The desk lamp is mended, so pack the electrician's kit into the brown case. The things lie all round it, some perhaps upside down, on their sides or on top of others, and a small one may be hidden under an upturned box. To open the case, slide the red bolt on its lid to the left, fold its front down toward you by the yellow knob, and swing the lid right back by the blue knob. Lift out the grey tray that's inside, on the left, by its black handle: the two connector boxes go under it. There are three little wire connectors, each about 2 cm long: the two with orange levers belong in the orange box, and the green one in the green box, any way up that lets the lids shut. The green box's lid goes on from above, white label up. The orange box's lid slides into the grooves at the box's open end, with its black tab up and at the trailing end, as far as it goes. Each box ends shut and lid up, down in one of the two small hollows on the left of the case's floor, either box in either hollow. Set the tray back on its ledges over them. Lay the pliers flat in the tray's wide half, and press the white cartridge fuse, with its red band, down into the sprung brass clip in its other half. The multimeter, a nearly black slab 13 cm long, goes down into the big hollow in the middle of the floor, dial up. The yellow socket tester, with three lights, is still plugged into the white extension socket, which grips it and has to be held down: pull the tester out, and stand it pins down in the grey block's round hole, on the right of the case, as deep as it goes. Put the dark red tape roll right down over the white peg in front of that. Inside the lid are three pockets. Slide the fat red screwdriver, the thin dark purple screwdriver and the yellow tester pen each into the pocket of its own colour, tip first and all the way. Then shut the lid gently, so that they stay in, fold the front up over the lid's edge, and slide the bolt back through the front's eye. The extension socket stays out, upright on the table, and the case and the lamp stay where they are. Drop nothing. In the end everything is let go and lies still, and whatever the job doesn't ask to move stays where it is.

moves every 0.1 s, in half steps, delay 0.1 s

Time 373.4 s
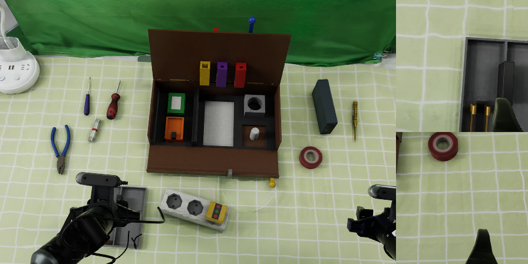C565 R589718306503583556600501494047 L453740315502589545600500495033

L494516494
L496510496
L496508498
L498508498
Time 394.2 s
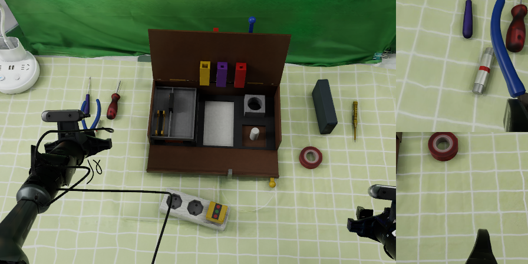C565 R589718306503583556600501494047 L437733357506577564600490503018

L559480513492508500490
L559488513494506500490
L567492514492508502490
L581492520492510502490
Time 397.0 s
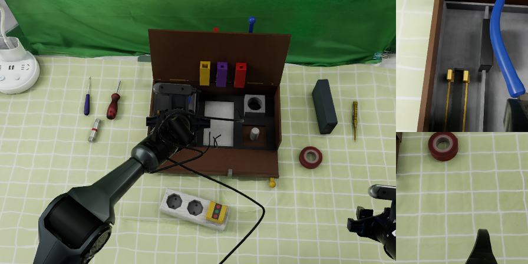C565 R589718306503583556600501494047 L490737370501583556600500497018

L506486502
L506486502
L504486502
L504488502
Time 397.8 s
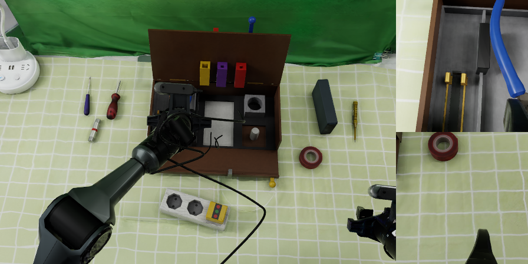C565 R589718306503583556600501494047 L490736370502582557600501497018

hold
hold
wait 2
L500514500500504500490
L500530500500508498490
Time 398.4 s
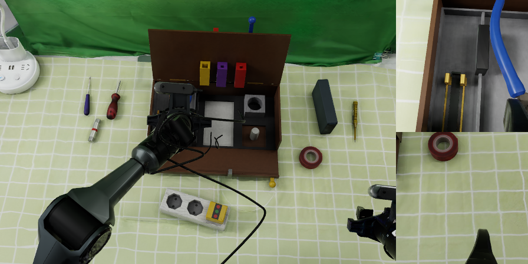C565 R589718306503583556600501494047 L490735370502582558600500496018

L500540500498508500490
L494548498496504502490
L492550498
L488556499
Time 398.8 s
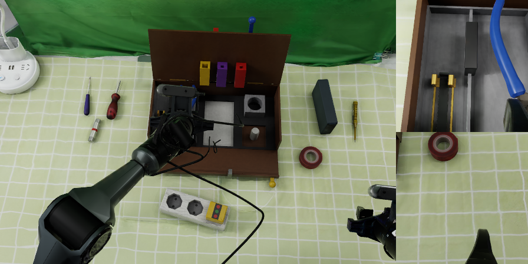C565 R589718306503583556600501494047 L493738370506581559600498492018

L488548499
L488536499
L488524499
L488522499
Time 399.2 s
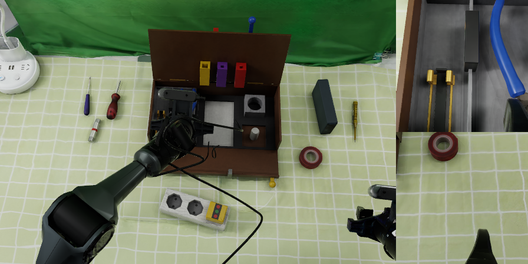C565 R589718306503583556600501494047 L493742370506581558600499492018

L488520503
L488518509
L491516513
L491514517
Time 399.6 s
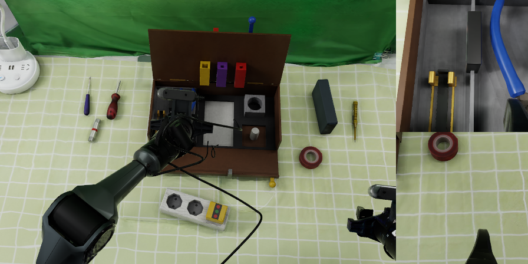C565 R589718306503583556600501494047 L492742371506581559600499492018

L493512510
L492514504
L494518500502498500490
L496520498508500500490
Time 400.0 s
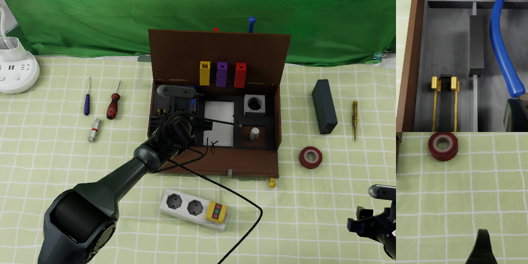C565 R589718306503583556600501494047 L492742373506581559600499492018

L496524496512500499490
L496526496514500501490
L496520498508498502490
L496516498
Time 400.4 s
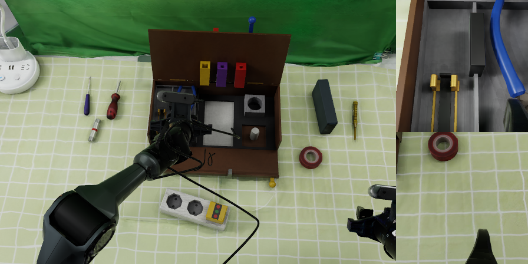C565 R589718306503583556600501494047 L492744372506575566600499492018

L494514498
L494512498
L494512498498500502514
L494512498498500502510
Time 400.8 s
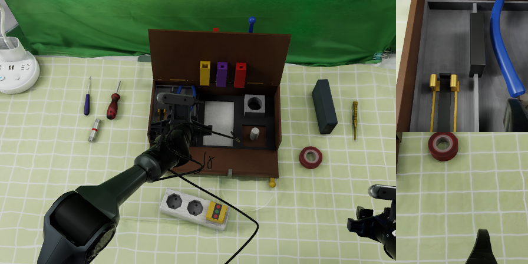C565 R589718306503583556600501494047 L492744372507575566600499492021

L496512498498498502505
L494510496
L496506496
L496504498
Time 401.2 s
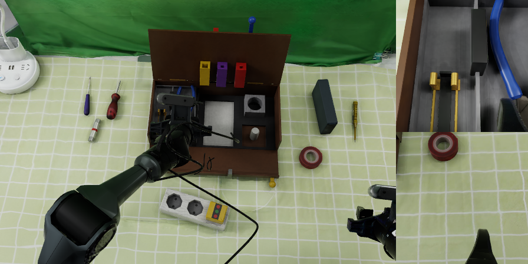C565 R589718306503583556600501494047 L492746372506575566600499492028

L498492492
L497480486
L495460476
L496440470
L500436466
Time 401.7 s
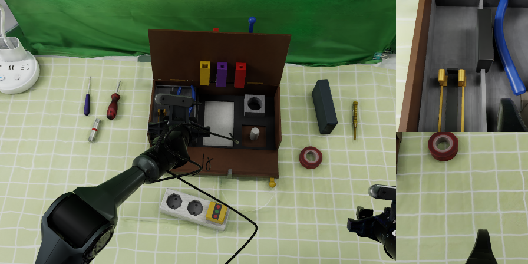C565 R589718306503583556600501494047 L490743371505575566600500493028

L504440464
L503462474
L503480484
L503490490
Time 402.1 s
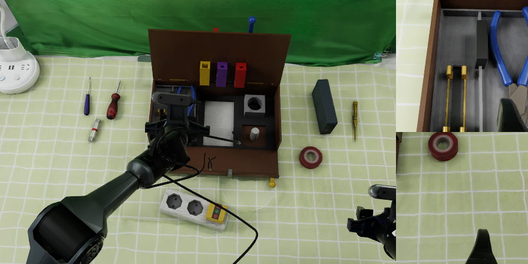C565 R589718306503583556600501494047 L490735367505575566600499493028

L506494492
L506492492
L506492492
L504494494
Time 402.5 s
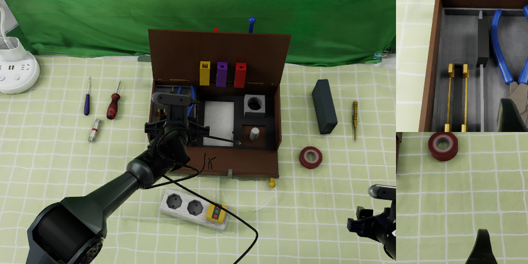C565 R589718306503583556600501494047 L490735367505575566600500493028

L502496496
hold
hold
hold
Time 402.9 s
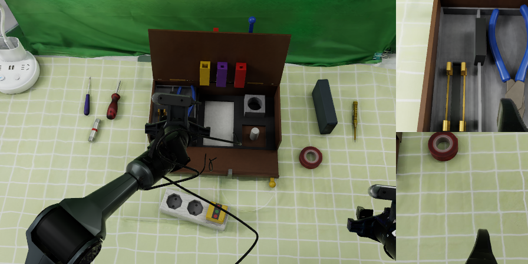C565 R589718306503583556600501494047 L490734366505575565600499493028

hold
L503520512502496500500
L507542522506492500500
L506552530508492500500
L508554534508494500500
L508548534506498498500
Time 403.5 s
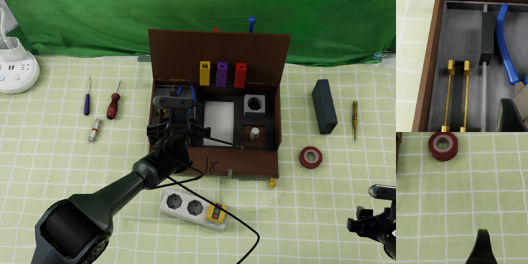C565 R589718306503583556600501494047 L490740368501574567600501497028

L508544532
L508524528
L505508522
L503498518
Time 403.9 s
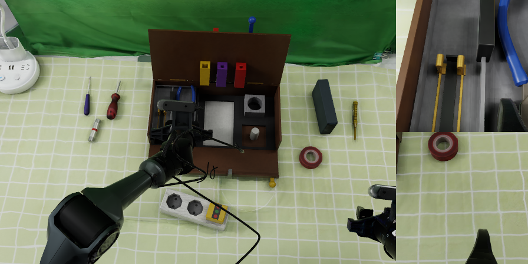C565 R589718306503583556600501494047 L491747370501574567600501497028

L501496516
L501496514
L501496514
L501498512502500498481
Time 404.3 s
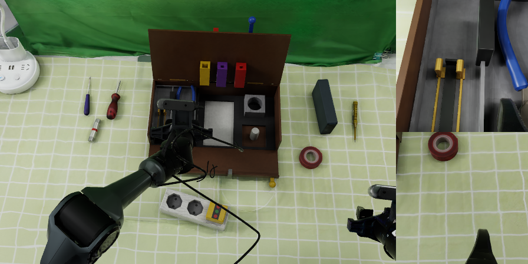C565 R589718306503583556600501494047 L491746371502573568600500497028

L502500508502500500481
L500502504500500500490
L500502502500500500490
L500500502500500500490
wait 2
L500486502
L500472502496500502490
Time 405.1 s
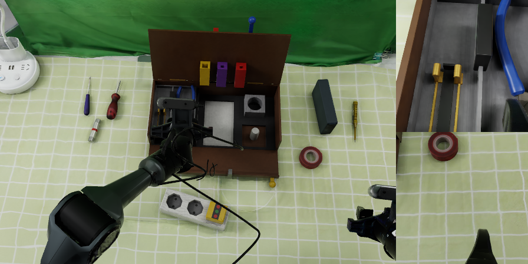C565 R589718306503583556600501494047 L491746372502573568600499497020

L498464500482498505490
L496458496472498508490
L494454494468500510490
L491456490468500510490
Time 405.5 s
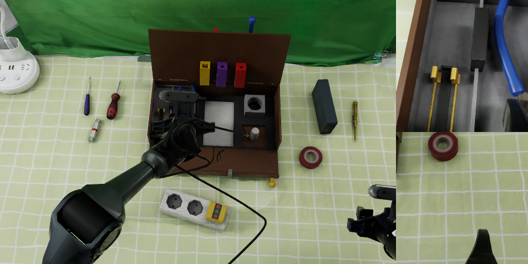C565 R589718306503583556600501494047 L492743372499580560600503498020

L493470490478498505490
L493482490488500503490
L498492492494500500490
L500496492
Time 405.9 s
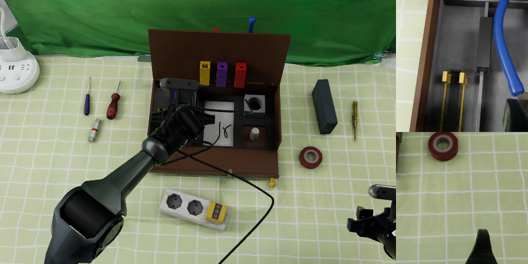C565 R589718306503583556600501494047 L491739372496585552600506499020

L502494492
L501496490
L502494492
L502494494
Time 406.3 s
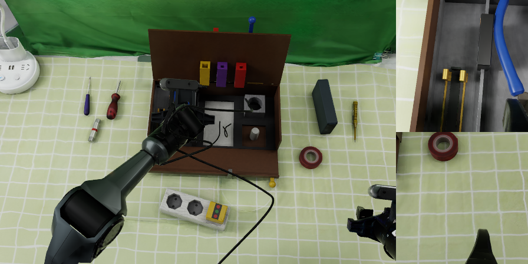C565 R589718306503583556600501494047 L491739372495586551600506499020

L502494496
L500494498
L500494498
hold
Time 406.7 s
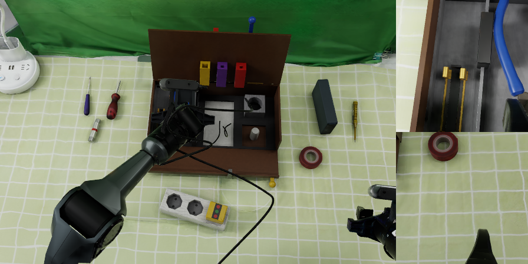C565 R589718306503583556600501494047 L491739372496586550600506499020

hold
hold
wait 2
L500514498498502500490
L500524496498506500490
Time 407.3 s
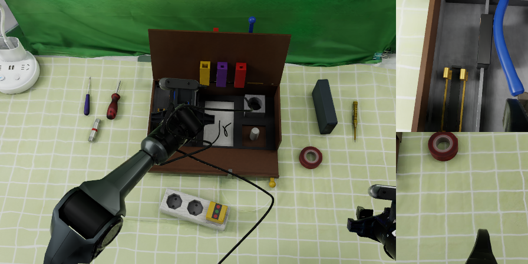C565 R589718306503583556600501494047 L491738372496586551600506499020

L500534496
L502538500
L504524506
L504512508
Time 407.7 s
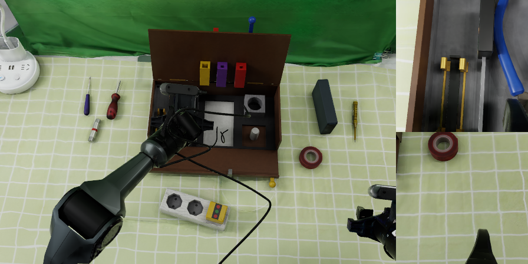C565 R589718306503583556600501494047 L491742370497587549600506496020

L500510508
L500510506
L501510510
L501510514
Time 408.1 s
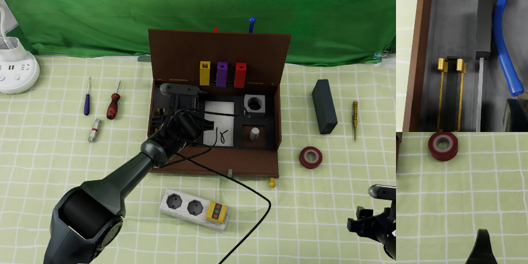C565 R589718306503583556600501494047 L491743370497587549600505496019

L501508516
L501506520
L499506516
L499504512
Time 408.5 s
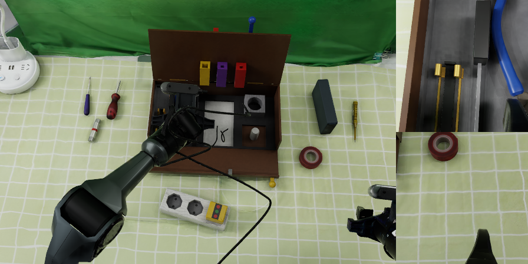C565 R589718306503583556600501494047 L491743372498587550600505496019

L500508506506500502490
L500510506512500501490
L502514504516500499490
L500516504518500499490
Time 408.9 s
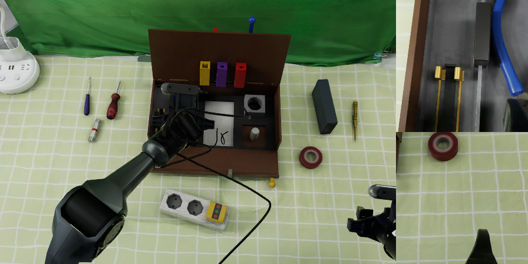C565 R589718306503583556600501494047 L491744372497585552600506496019

L500512504512500499490
L500506504508500500490
L500504506
L500502504
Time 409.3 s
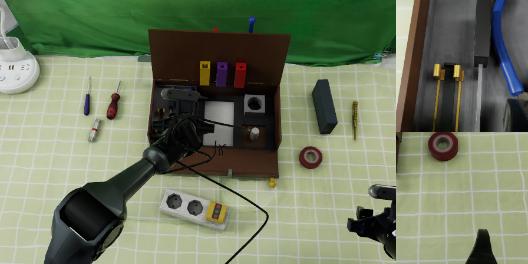C565 R589718306503583556600501494047 L491745372497582558600506496019

L500502504502500498514
L500502506502500498511
L500502504502500500506
hold
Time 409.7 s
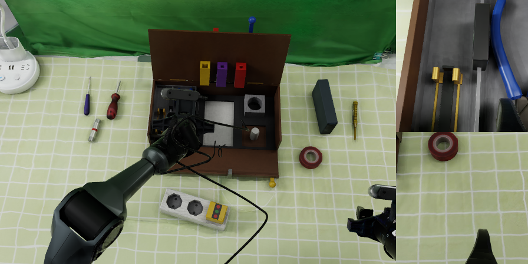C565 R589718306503583556600501494047 L491745372498581559600505496029

L498504498
L500504498
L500494492
L501482486
L499462478
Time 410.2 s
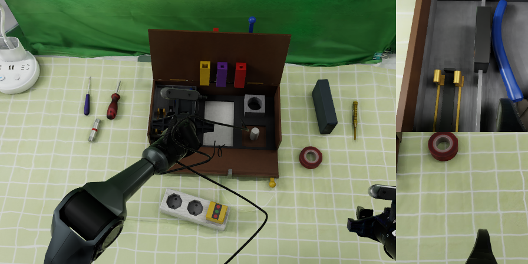C565 R589718306503583556600501494047 L491745373498581559600506496029

L498444470
L502438466
L504444464496500500500
L502466472
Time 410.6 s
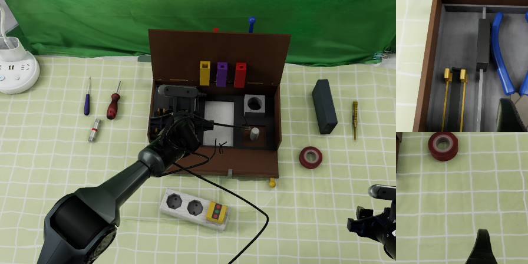C565 R589718306503583556600501494047 L491736370497580560600505497029

L503482482
L505492490
L506496492
L506494492
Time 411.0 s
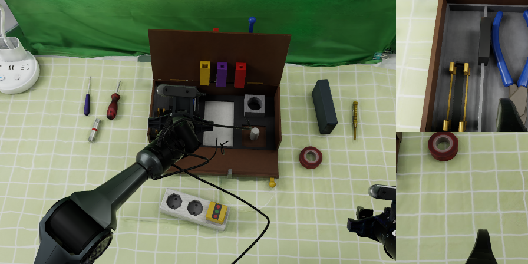C565 R589718306503583556600501494047 L490734368497581559600506497029

L506494492
L506494494
L504494498
L502494500
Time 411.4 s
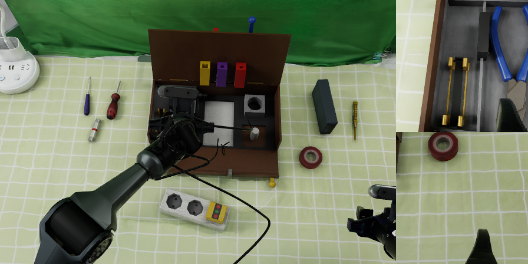C565 R589718306503583556600501494047 L491734367497581558600506497029

L502494500
L502496502
hold
hold
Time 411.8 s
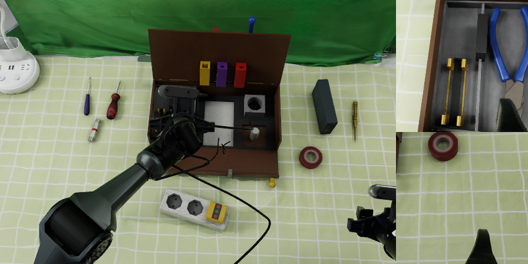C565 R589718306503583556600501494047 L491733367497581558600506497029

hold
hold
L476506499498502500508
L452510501496502500508
L428512502494506498500
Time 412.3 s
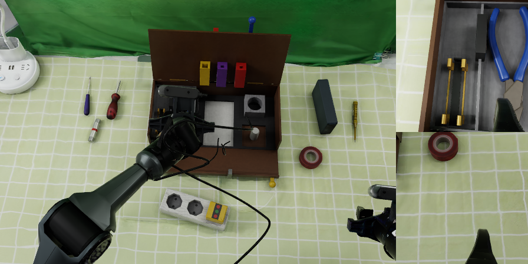C565 R589718306503583556600501494047 L490733366498582558600506496034

L412514505494506498500
L414512505494506498500
L416512503494508498500
L416512501494508498500
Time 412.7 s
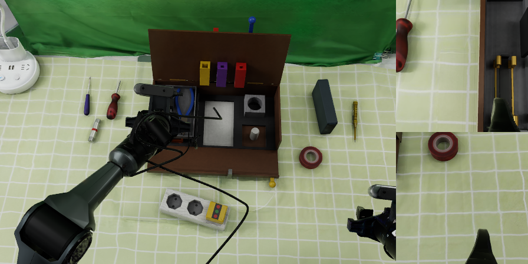C565 R589718306503583556600501494047 L477734367499584555600505493036

L416510501494508498500
L414510501494508498500
L412510503494508498500
L412510503494508498500
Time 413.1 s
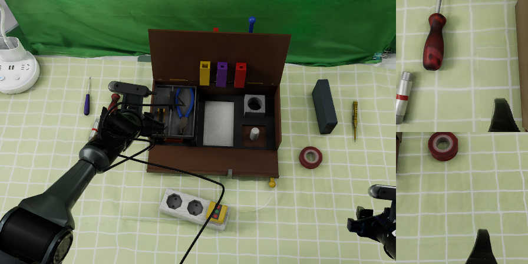C565 R589718306503583556600501494047 L463735367502586551599504488036

L412512501494508498500
L412514501494508498500
L414516501494508498500
L442512499
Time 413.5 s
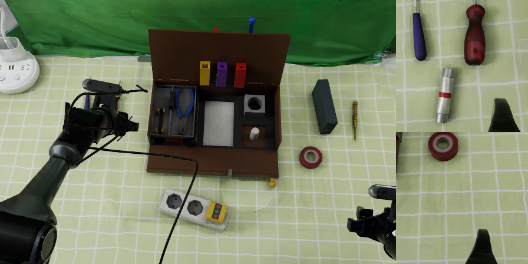C565 R589718306503583556600501494047 L448736367505589546599503484036

L450518499
L454524497496502498500
L452526499
L454526501496502498500
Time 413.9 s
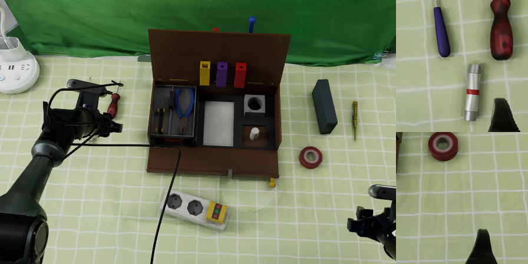C565 R589718306503583556600501494047 L439738367508589544598501480036

L466526498
L472528498
L476528497
L478530497
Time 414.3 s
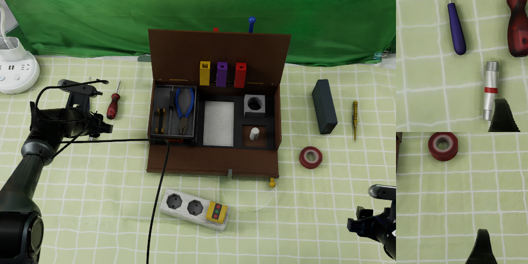C565 R589718306503583556600501494047 L436739367509590543598500479036

L478530499
L478528499498498500500
L478526499
L482524499
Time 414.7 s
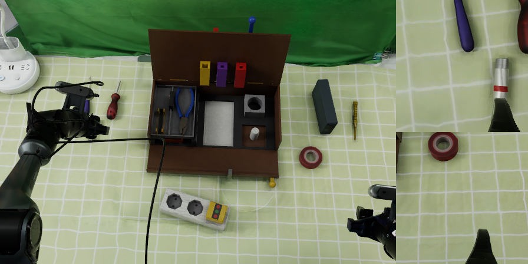C565 R589718306503583556600501494047 L433741367509590543598500478036

L486520499
L490518499
L490516497
L490516497
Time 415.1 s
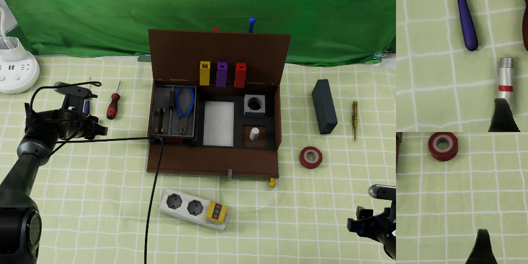C565 R589718306503583556600501494047 L432742367509590543598500478036

L490516499
L494512498
L496508498
L498504500
